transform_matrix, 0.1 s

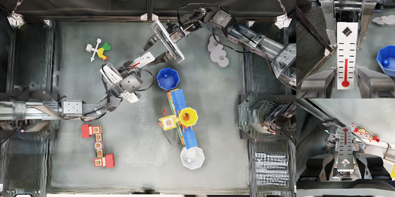R 189 15 208, -47 78 -41, -68 -61 -39, 32. L 172 52 181, 73 -48 -48, -67 -64 -38, 29. Camera -8 10 864, 10 -1 -100, 1 -100 1
right matrix: 0.557 -0.685 -0.470 0.189 -0.094 -0.615 0.783 0.015 -0.825 -0.392 -0.407 0.208; gripper: 0.032
left matrix: 0.125 -0.668 0.734 0.172 -0.596 -0.642 -0.483 0.052 0.794 -0.377 -0.478 0.181; gripper: 0.029

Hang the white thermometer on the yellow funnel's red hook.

right matrix: 0.556 -0.686 -0.469 0.190 -0.102 -0.616 0.781 0.015 -0.825 -0.386 -0.413 0.204; gripper: 0.018
left matrix: 0.120 -0.671 0.732 0.171 -0.594 -0.639 -0.489 0.050 0.795 -0.376 -0.475 0.182; gripper: 0.018
